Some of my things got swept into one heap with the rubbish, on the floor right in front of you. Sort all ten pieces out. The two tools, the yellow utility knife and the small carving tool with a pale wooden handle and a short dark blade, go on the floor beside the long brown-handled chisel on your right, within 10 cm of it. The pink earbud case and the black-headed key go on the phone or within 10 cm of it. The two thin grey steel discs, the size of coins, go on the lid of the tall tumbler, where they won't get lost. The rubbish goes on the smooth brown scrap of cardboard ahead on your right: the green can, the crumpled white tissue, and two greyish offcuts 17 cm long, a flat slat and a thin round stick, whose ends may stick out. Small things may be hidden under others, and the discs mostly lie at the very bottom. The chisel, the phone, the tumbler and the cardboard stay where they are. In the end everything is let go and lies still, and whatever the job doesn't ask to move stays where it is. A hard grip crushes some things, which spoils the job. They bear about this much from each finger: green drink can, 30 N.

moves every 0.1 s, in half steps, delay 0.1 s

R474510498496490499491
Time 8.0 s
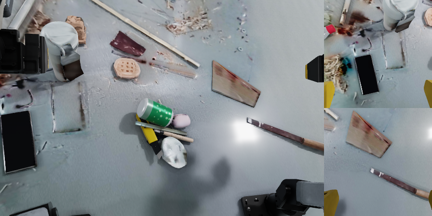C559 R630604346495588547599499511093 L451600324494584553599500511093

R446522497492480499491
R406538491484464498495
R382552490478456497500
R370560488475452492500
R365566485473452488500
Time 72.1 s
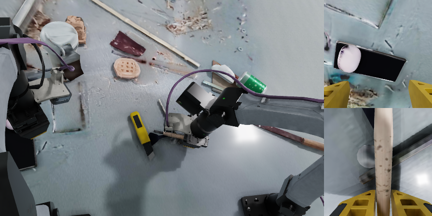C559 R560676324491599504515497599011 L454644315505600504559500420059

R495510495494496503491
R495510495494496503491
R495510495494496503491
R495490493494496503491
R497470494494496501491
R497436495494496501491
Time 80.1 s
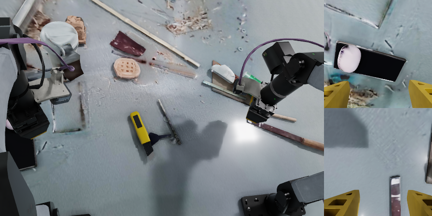C559 R601655341495600503544500590047 L454644315505600504559500420060

R349506471493570491500
R348512477493570491500
R348518475493570489500
R348518473493568489500
R346518473493568489500
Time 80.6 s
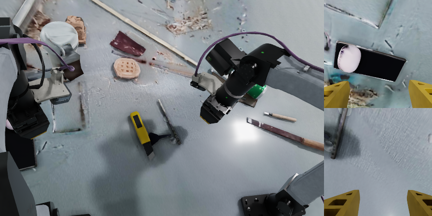C559 R565653335494600502569502572047 L454644315505600504559500420060

R348518473493566489500
R351522471495564489500
R353524469495562489500
R379542471497556492500
R407560475497548494500
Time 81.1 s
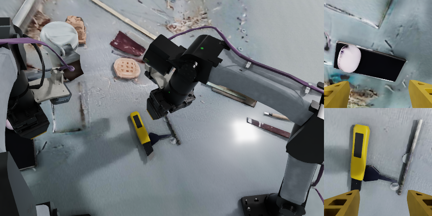C559 R532651331491599504586506551047 L454644315505600504559500420060

R458582482496536487500
R485592494494526483500
R496578499496518483500
R496560501500512488500
R496544501501508492500
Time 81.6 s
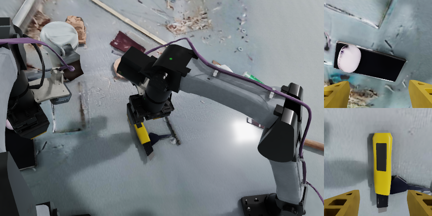C559 R525660327495600501593504536047 L454644315505600504559500420060

R495536503503506494500
R494534503503504494500
R494534503503504492500
R494534503503504494500
R495536503503504492500
R498538502503504492500
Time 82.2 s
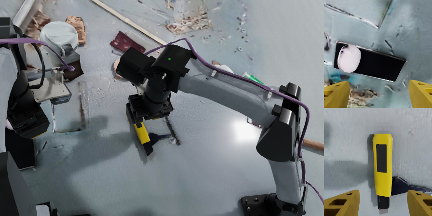C559 R524659328494600501593505536047 L454644315505600504559500420060

R498538502503504492500
R498538502503504492500
R498540502503504492500
R498540502503504492500
R498538500501502492500
R500538500501502492500
R500538500501502492500
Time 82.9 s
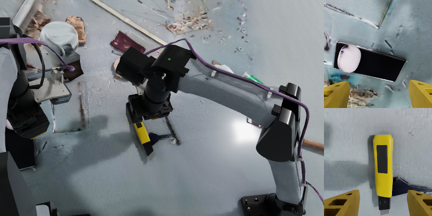C559 R524659328494600501594505535047 L454644315505600504559500420060

R500536500501502492500
R500536500501502492500
R500536500501502492500
R500534500503502492500
R500534500503502492500
R500530500503500492500
R502526502503500492500
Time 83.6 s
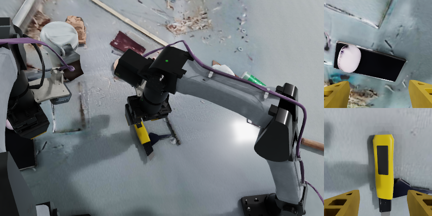C559 R523661327495600501594504534047 L454644315505600504559500420060

R504524503503500492500
R503524505503500494500
R503520505503500494500
R503520505503500494500
R503520505503500494500
R503520505503500494500
R503520505503500494500
R502518502503500494500
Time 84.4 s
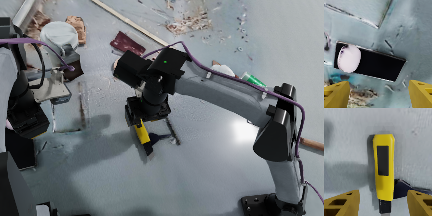C559 R524662327496600501594503534047 L454644315505600504559500420060

R502512502
R502506500
hold
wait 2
R500518502
R497534504501498496500
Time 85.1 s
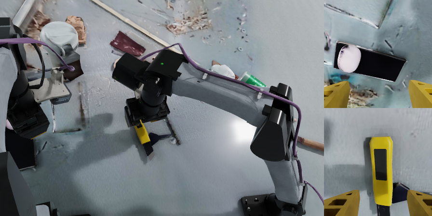C559 R524664328498600502594502534047 L454644315505600504559500420060

R499552504
R500562502499496494500
R500556500
R498544502
R498534502
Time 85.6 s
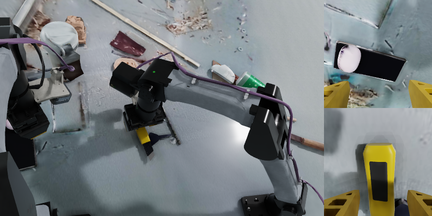C559 R524674328501600501594499534047 L454644315505600504559500420060

R498530502
R498522502
R498514502
R500512500500498500460
R500512500500498500460
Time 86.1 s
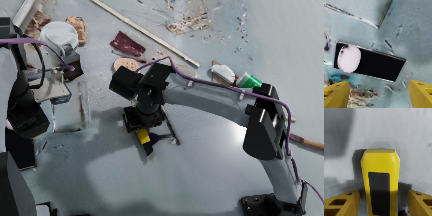C559 R523676328500600502594500535030 L454644315505600504559500420060

R504512501498498498471
R504512501498498498471
R504510501498498498471
R504492501
R504472501
R502438500500498502490
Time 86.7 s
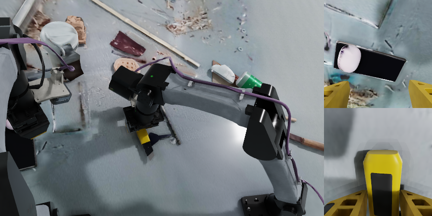C559 R523676328500600502594500535030 L454644315505600504559500420060

R504406501503498505490
R506398499503498508490
R508392497505498511490
R508402497505498511490
R504412499505498511490
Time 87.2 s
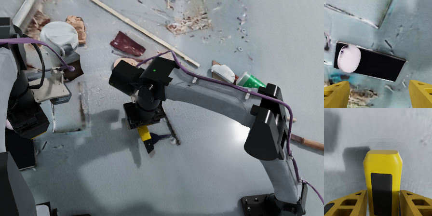C559 R523669328499600502594500535030 L454644315505600504559500420060

R502426500505498511490
R502438500505498509490
R502440500503498508490
R504440501503498508490
R504440501503498508490
R502440500503498508490
R502440500503498508490
R502440500503498508490
R502440500503498508490
R502440500503498508490
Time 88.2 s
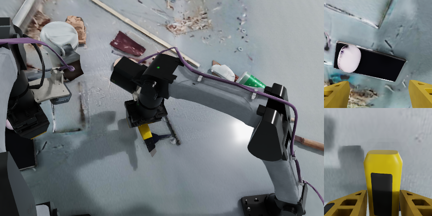C559 R524667328498600502594501535030 L454644315505600504559500420060

R502444500505498509490
R500456502503498506490
R500480500
hold
R504510499
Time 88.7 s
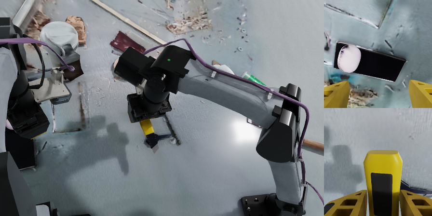C559 R523659329494600505594504535030 L454644315505600504559500420060

R502510500
R502510500
R502510500
R502510500
R502510500
R502510500
R502508500
R502508500
R533508498495494491490
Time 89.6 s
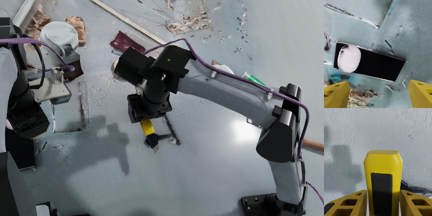C559 R523659328494600505593504535030 L454644315505600504559500420060

R563508497492488485490
R610506491492478485490
R644498494495474491490
R658488498500468500490 L526502502500504500500
R643484506505464509490 L552506503500508500500
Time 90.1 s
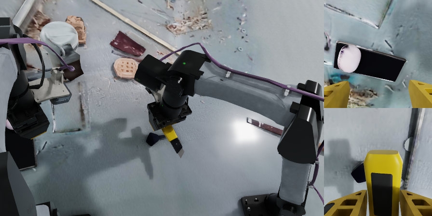C559 R547659325505600498589496545030 L454644315505600504559500419060

R634492509506460513490 L596510507500514500500
R634504507505458509490 L622516505500516500500
R641508505503456506490 L642516508502514500500
R641508505503456506490 L646516512504512501500
R643506504503454506490 L651520515504510501500
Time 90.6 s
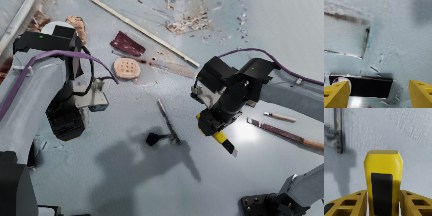C559 R579657325501600499578500562030 L480646316505600502542499409060

R645506502503452505490 L651524521502508500500
R647508500504450503490 L655518530506506499500
R648510496502448502490 L659510536510506497500
R650510493500446500490 L659510534511508495500
R653510491498444500490 L657512532508510497500
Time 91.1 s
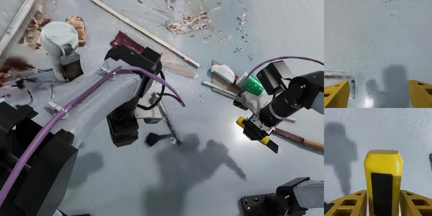C559 R612656326498600503566499576030 L512651317504600499528498404060

R647514486496444499490 L625528528506506497500
R642518481494442499490 L600542524505504497500
R602546480492448499490 L556552516
R565570485494454501490 L536552517505496497500
R523592493494464501490 L524534515507496495500
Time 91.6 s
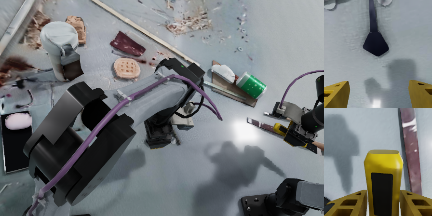C559 R638657325500600502551498586030 L528658319504600499522498402060

R509598505498478502490 L515524510505498497500
R504582513502488502490 L510520503
R504564517504494501490 L506518501
R504550517 L504518499
R503548510 L504518499
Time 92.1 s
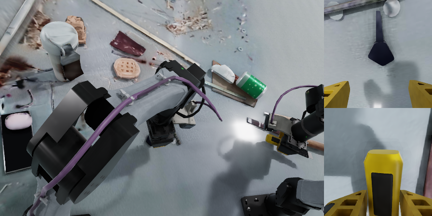C559 R640671324499600501539500592030 L530659321506600502523500403060

R499540504 L504516499
R498530500 L504516499
R498522500497500504516 L504516499
R498520498497500504516 L504516499
R497520495495502503514 L504516499
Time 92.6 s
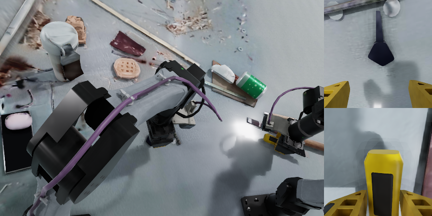C559 R640673325500600502538498592043 L530659321506600502523500403060

R497522494495502503500 L502516498
R497522494495502503500 L502512498
R497522494495502503500 L502504500
R497520494495502503500
R497522492494502503500
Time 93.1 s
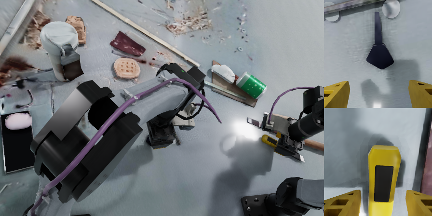C559 R640673326500600503538498592044 L531661320506600501523500403060

R497500494495502503500
R499478494
R494436497
R490396503
R456380526
